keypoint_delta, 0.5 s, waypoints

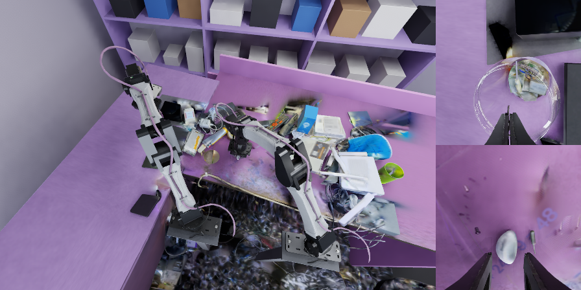R 103 834 453, 1 100 -1, 97 -1 -25, 24. L -305 654 590, -18 92 35, 94 26 -20, 1. Camera 831, 0 85 53, 100 0 0

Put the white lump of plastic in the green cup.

R498512501496500503504500501 L495521511494497503502499501
